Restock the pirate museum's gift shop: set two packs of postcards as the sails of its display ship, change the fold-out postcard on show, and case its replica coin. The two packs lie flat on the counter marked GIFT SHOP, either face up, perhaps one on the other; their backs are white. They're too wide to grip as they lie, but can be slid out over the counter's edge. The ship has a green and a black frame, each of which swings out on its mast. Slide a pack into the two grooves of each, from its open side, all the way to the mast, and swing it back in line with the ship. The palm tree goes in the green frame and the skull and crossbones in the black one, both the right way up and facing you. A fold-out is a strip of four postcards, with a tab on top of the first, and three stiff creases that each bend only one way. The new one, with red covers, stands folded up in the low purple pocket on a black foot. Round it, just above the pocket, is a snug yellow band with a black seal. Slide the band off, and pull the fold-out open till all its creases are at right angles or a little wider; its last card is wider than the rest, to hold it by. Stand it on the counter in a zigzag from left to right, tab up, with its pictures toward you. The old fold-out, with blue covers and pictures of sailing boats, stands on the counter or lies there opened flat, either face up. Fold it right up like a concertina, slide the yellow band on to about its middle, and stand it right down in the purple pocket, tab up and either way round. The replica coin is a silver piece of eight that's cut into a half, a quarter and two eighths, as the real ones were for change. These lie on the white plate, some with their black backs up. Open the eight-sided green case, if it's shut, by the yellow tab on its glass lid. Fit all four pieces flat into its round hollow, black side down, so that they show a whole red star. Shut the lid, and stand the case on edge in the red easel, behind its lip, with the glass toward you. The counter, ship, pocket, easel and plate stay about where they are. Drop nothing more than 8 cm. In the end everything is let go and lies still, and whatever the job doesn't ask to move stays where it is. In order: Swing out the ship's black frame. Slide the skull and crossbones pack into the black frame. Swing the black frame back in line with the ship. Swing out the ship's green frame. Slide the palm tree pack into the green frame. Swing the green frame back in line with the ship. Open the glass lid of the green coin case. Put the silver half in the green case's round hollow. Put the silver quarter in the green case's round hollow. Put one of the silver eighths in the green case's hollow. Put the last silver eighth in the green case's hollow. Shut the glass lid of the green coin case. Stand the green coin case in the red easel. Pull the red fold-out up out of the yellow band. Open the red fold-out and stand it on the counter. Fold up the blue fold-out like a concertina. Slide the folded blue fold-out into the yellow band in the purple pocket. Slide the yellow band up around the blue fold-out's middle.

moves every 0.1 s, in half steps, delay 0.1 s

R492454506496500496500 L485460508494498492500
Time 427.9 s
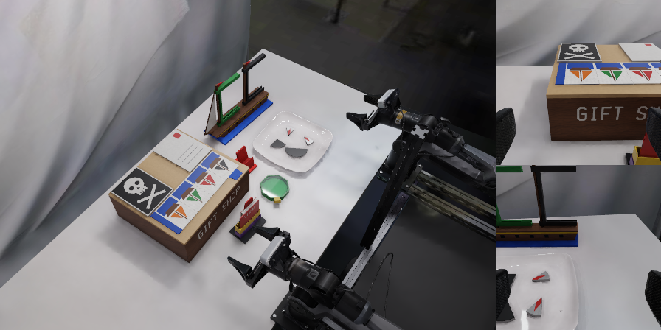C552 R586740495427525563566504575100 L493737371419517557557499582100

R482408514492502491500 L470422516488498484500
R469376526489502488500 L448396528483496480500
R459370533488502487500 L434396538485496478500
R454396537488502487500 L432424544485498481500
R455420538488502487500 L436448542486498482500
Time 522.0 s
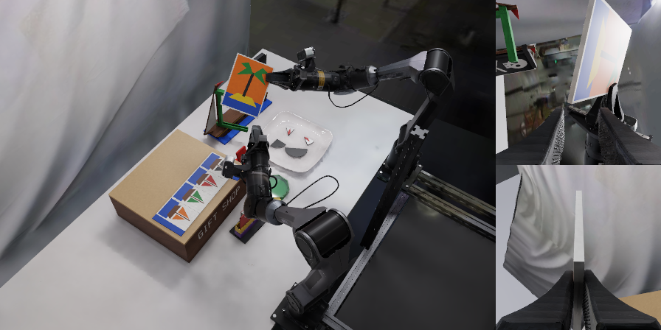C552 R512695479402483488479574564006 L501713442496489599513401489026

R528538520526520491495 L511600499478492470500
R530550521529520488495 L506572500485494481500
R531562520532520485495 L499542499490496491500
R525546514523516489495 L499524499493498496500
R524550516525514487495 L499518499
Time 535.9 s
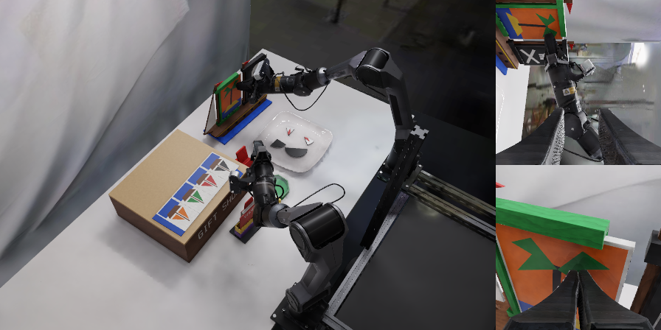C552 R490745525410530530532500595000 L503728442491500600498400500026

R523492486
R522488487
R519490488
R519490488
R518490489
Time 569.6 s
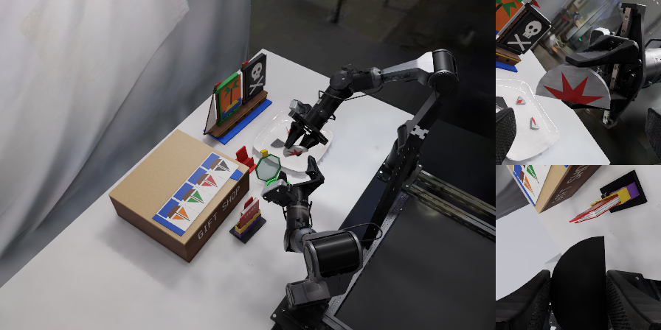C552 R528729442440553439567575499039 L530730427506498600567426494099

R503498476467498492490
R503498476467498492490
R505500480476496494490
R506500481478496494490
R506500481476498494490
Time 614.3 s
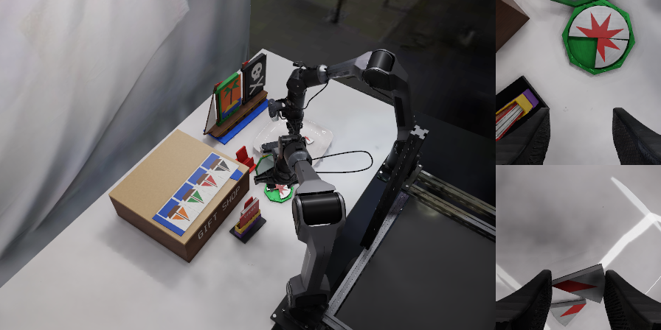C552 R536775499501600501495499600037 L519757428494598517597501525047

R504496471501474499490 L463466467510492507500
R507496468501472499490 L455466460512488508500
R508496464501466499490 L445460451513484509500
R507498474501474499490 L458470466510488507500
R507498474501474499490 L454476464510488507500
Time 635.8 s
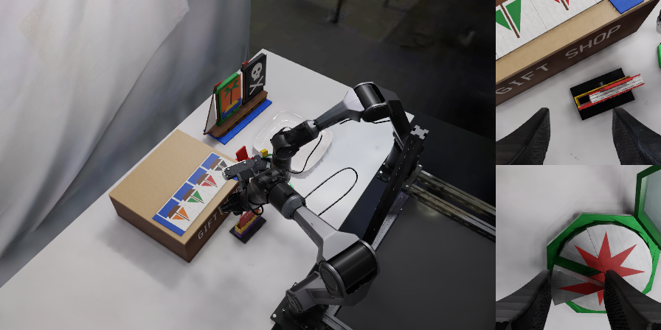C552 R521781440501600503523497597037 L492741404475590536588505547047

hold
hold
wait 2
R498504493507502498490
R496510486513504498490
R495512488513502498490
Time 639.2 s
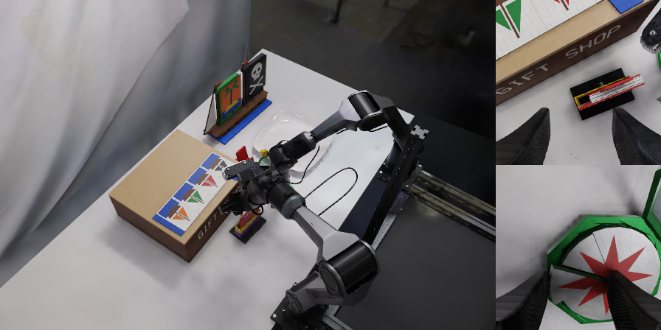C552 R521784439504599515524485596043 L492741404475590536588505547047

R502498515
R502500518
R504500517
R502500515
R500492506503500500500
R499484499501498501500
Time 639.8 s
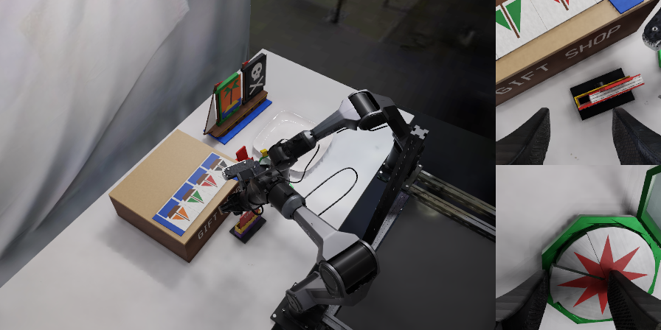C552 R521784440504599515524484596043 L492741404475590536588505547047

R497464489495498503500
R495444482486498504500
R495452482489500503500
R495468488492500503500
R495482493
R497486495
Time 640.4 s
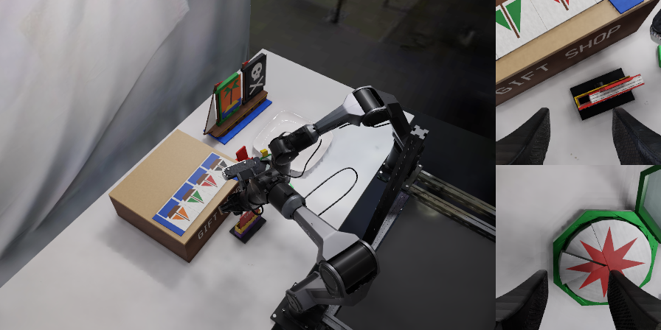C552 R521779439503599510524489597043 L492741404475590536588505547047

R496488496
R496488496
R496490496
R496492496
R497494497
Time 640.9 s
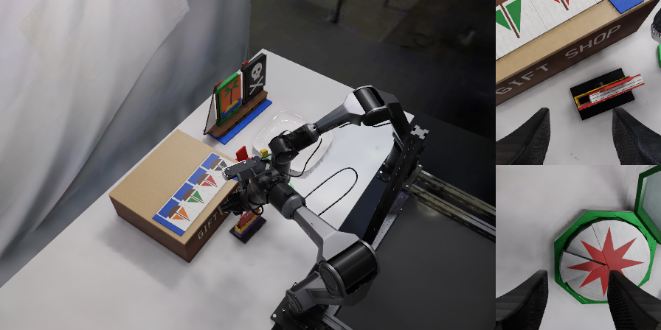C552 R521778439503599510524490597043 L492741404475590536588505547047

hold
hold
hold
hold
R503508508497504506519
R507514519496510510519
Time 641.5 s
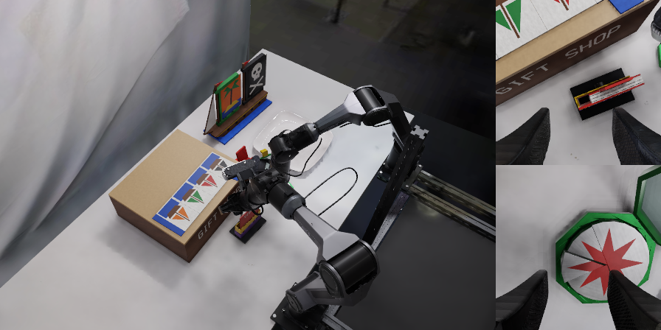C552 R521777439502600510524490597048 L492741404475590536588505547047

R506520529494514513527
R502524534492516517519
R502522531494516516523
R502520528492516515515
R500512518495512509507
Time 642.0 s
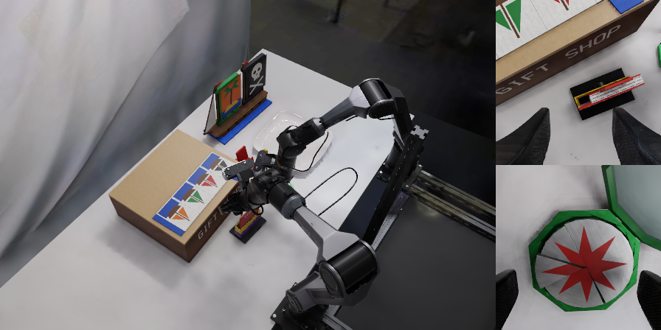C552 R523780444495600506531496595091 L492741404475590536588505547047

R499508510497508506500
R499510504
R499514501
R499520501
R501526501
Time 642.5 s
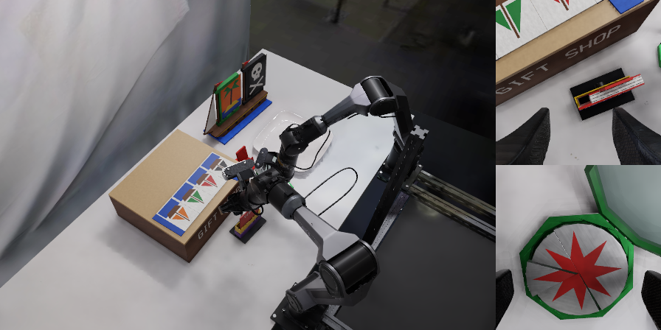C552 R522781446492600505534498594094 L492741404475590536588505547047

R503528503
R504526501
R506522503
R506520503
R506518503
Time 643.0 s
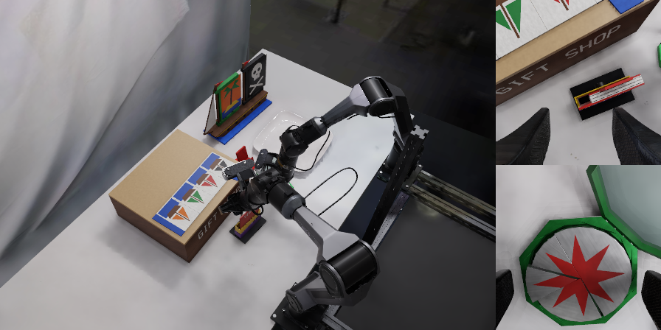C552 R522782445491599504535499594094 L492741404475590536588505547047

R503518503
R503518503
R504514501501500499488
R503508503500500500488
R501504501500500500494
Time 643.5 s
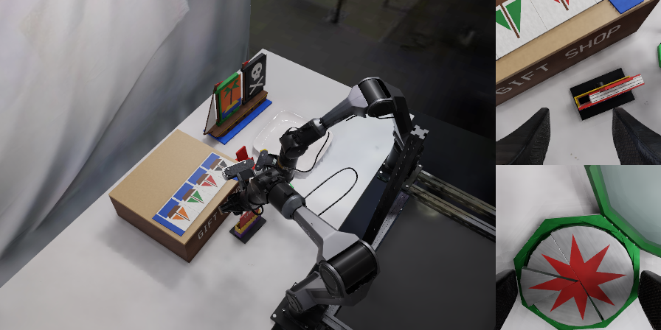C552 R522784446492600504535499594086 L492741404475590536588505547047

hold
hold
hold
R499498501500500500491
R500500500500500500491
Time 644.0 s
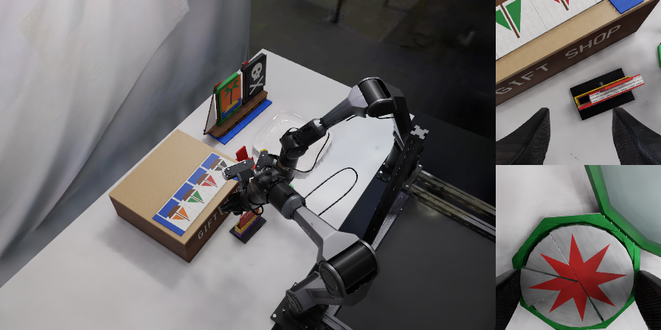C552 R523785446492600504535499594081 L492741404475590536588505547047

hold
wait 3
R500500500500500500507
hold
R500500500500500500514
hold
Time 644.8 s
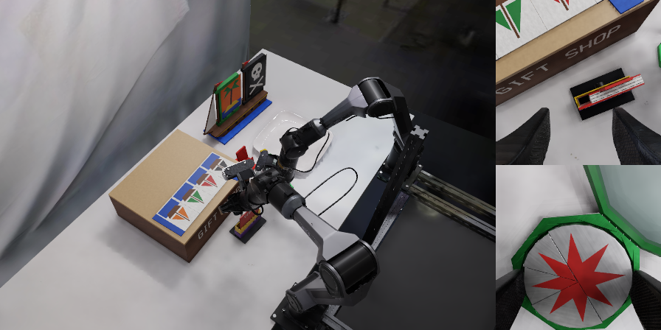C552 R523785446492600504535499593080 L492741404475590536588505547047

R500500500500500500496
R500500500500500500490
hold
hold
hold
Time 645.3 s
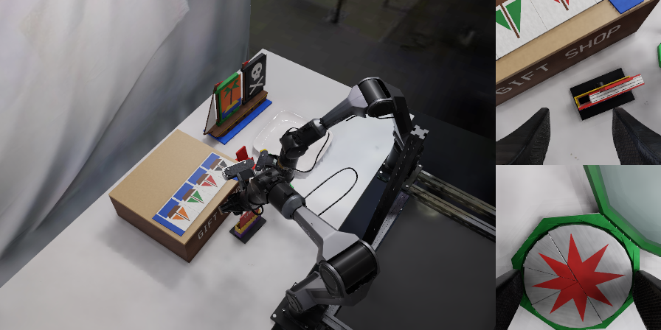C552 R523785446492600504535499593081 L492741404475590536588505547047

hold
R500500500500500500511
R500500500500500500511
R500500500500500500506
hold
hold
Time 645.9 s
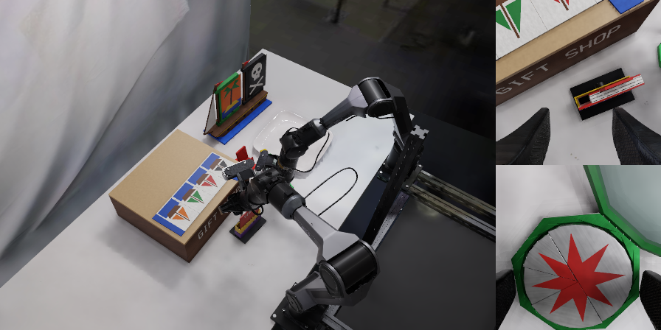C552 R523785446492600504535499593091 L492741404475590536588505547047

hold
R500488500
R500476500
R500460500
R497442500
R497450500
R497466500
R499480499
R497486500
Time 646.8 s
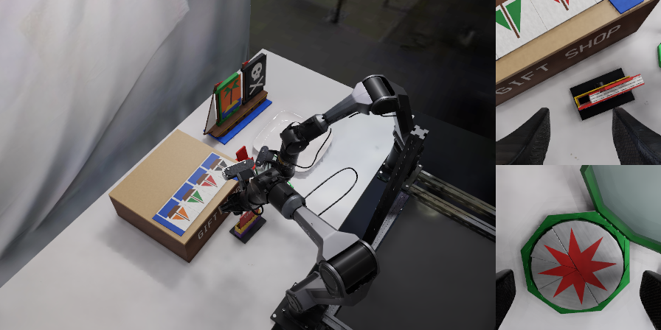C552 R523779446492600505536498593092 L492741404475590536588505547047

R497486500
R497488500
R499492499
R499496499
hold
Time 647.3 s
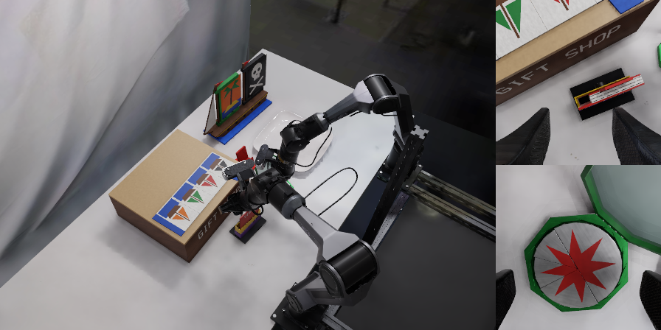C552 R522778446491599505536499593092 L492741404475590536588505547047

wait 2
R525468523
R548436545497500500500
R544416568489504503500
R529412579479508505500
R497432572474508509500
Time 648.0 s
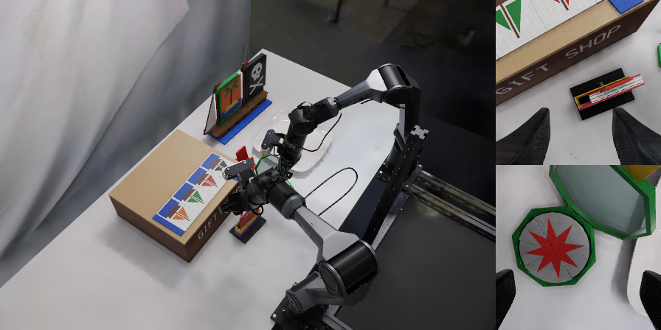C552 R527766454489599501537503593092 L492741404475590536588505547047

R475450561469508510500
R467466540474506511500
R462480530475504513481
R459492528477502511481
R459504528478502507472
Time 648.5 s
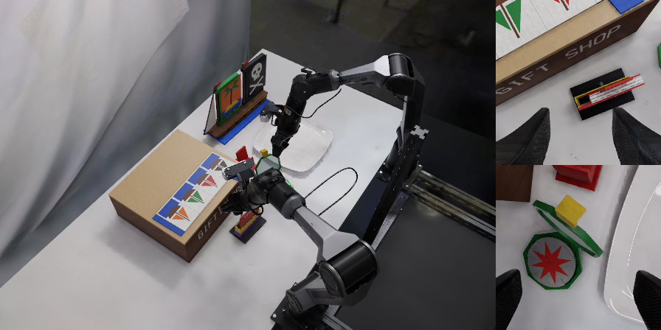C552 R522755466479596483541524588078 L492741404475590536588505547047

R460510526479500505481
R469514520483500504472
R474516514487500502480
R477518511489500501472
R478520510489500501480
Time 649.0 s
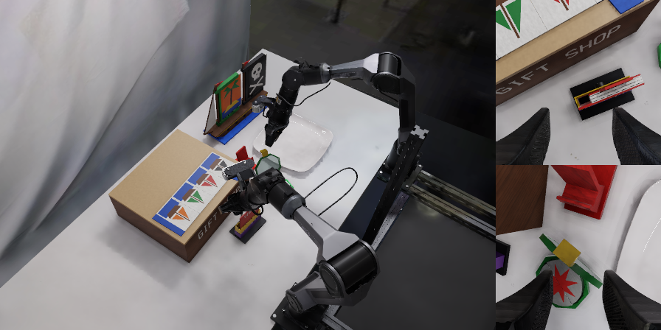C552 R514755471474593472541536584030 L492741404475590536588505547047

R472536510488500495475
R465550512487500491483
R472556499488500487500
R482554484488502484500
R500526467492502488500
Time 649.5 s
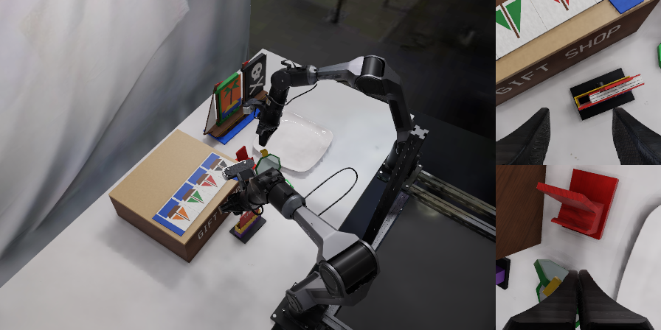C552 R508762474477591466542541581000 L492741404475590536588505547047

R514500454495502490500
R524492443497500495500
R532492440
R536504438
R535514437
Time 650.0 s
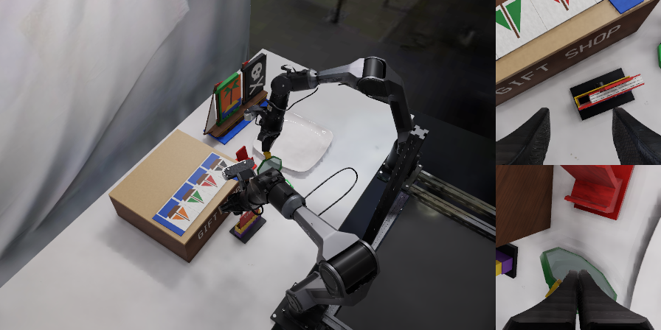C552 R512761466481591464544541580000 L492741404475590536588505547047

R522514455
R519512461
R518510462
R519508464
R513508471
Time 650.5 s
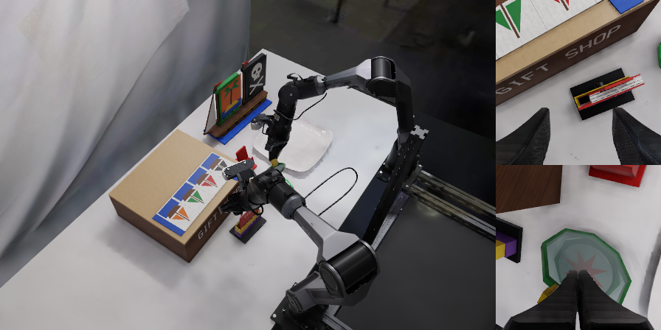C552 R517762458482591464544541580000 L492741404475590536588505547047

R510508474
R509510478
R510510477
R510510477
R510510477
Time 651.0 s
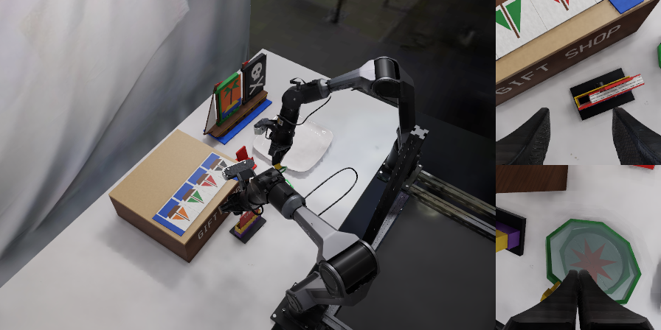C552 R519763454482591464544541580000 L492741404475590536588505547047

R509510478
R509510481
R505508486
R504508490
R502506491
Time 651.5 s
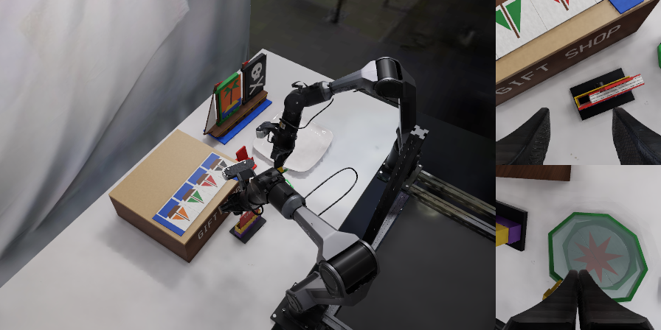C552 R520764451482591464544541580000 L492741404475590536588505547047

R501506493
R501506493
R503506494
R503506494
R501504496
hold
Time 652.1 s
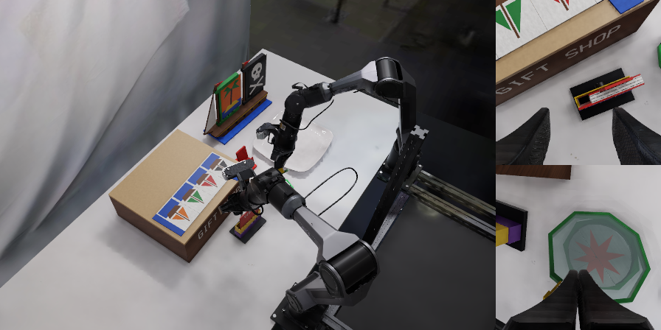C552 R520764451481591463545541580000 L492741404475590536588505547047

hold
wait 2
R510514482
R519530464
R526544453
R526550450
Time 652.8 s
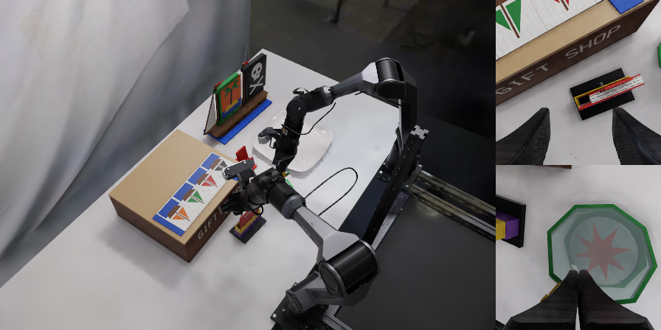C552 R522767447482591464545541579000 L492741404475590536588505547047

R519554461
R515558468
R510554480
R508552488
R505546494
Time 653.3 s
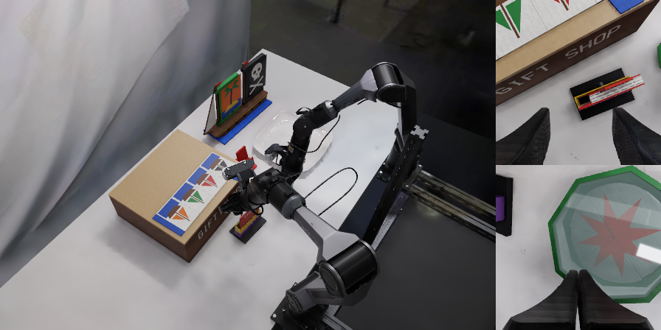C552 R526777439481591463545541579000 L492741404475590536588505547047

R503540497
R503530500
R503520500
R501496501
R502476504501500496500
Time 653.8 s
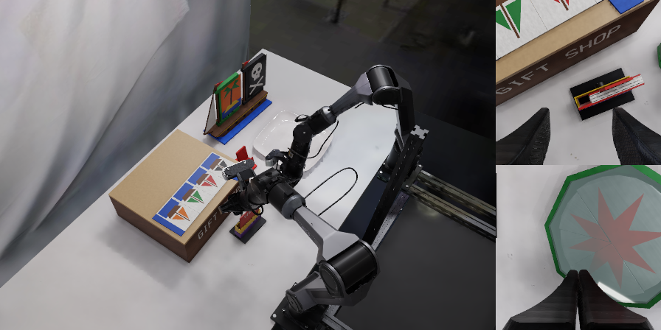C552 R527782438480591463545542579000 L492741404475590536588505547047

R499476510506512487500
R491478516512524478500
R490486520514530472500
R490494523517532469500
R494504524517534466514
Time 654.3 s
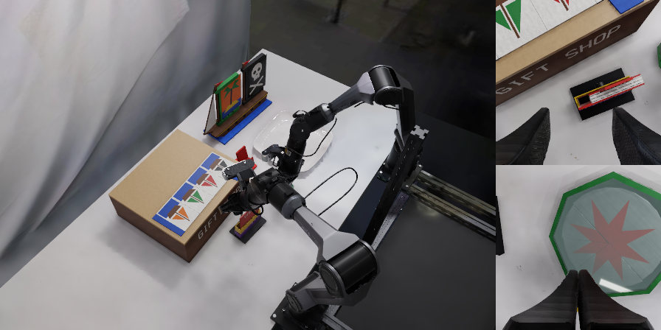C552 R524778440485594470560533573000 L492741404475590536588505547047

R497508524517532466506
R501508520514522475500
R501506517512516481514
R499506516510514482518
R501506514509512484528
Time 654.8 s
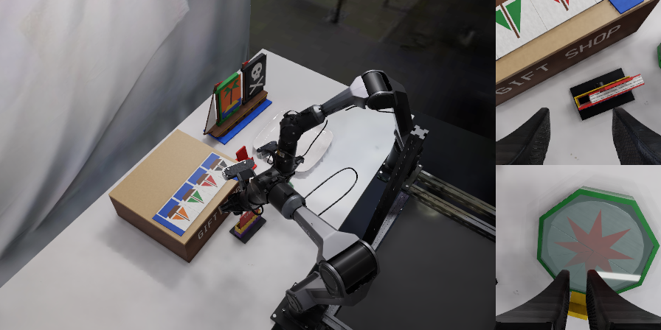C552 R523778443496598480577516561015 L492741404475590536588505547047

R501506514508510485521
R502506513506508487529
R502506513508508488520
R501504514508510488529
R501504514508508488521
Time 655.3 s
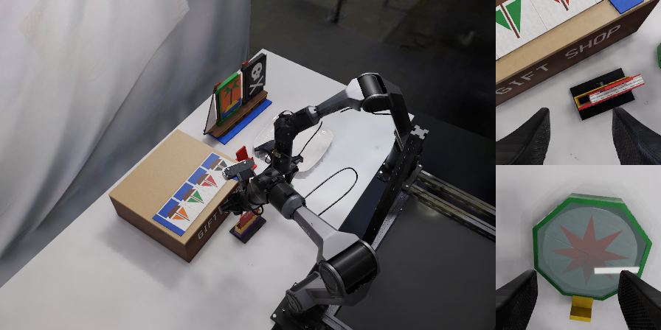C552 R522778444501598483583509555064 L492741404475590536588505547047

R501506514508508488529
R501506514509508487520
R502506513507506490509
R503506508505502491500
R503506508504500496500
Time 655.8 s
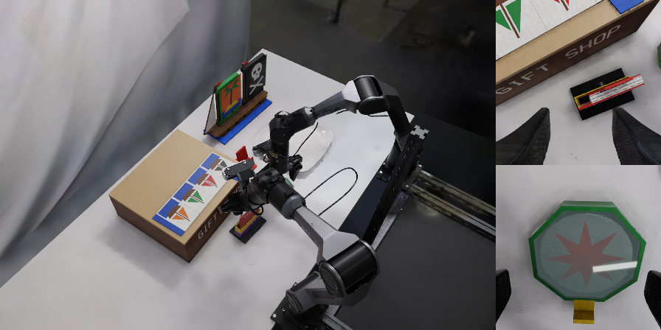C552 R521778445506599485587503550098 L492741404475590536588505547047

R503504508
R503504508
R503506508
R502504507
R502502504
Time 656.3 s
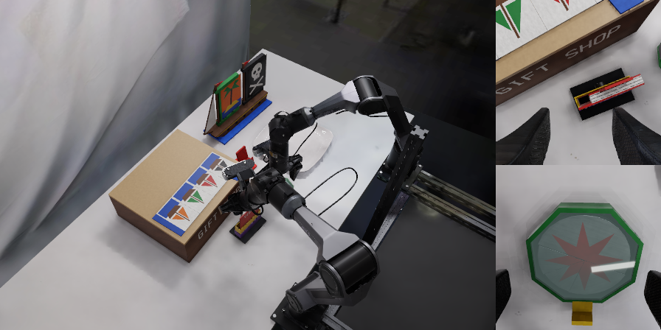C552 R521778446507599486587501550098 L492741404475590536588505547047

hold
hold
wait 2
R503506505496500507500
R508512512491500513500
R506518508492500512500
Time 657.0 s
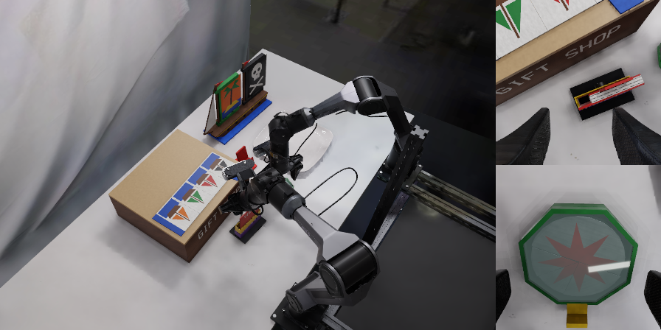C552 R523780447508599487586500550098 L492741404475590536588505547047

R496516504494500513500
R493512499495502509500
R494510497496502507500
R493506496
R491504495
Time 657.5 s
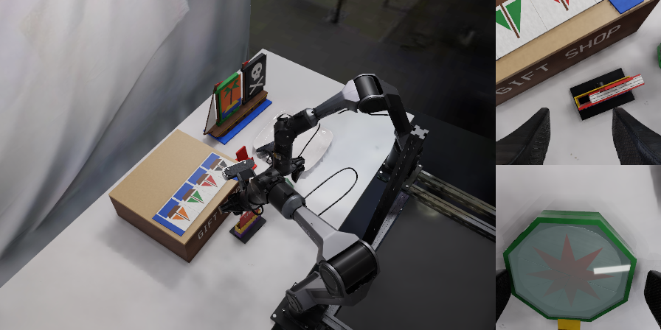C552 R524783447503599485586505550098 L492741404475590536588505547047

R488502492
R487502491
R487500491
R491500492
R495506493
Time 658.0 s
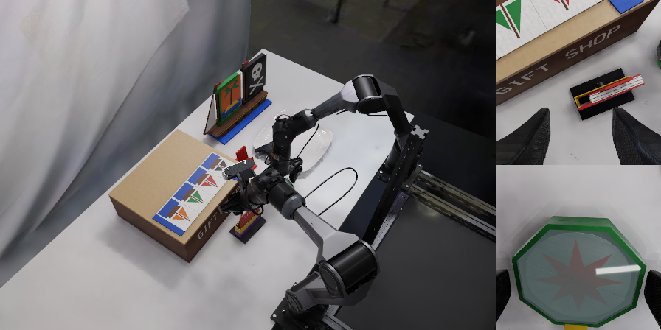C552 R522784447502599484586506550098 L492741404475590536588505547047

R498512493
R498514493
R500516492
R501512493
R501508493
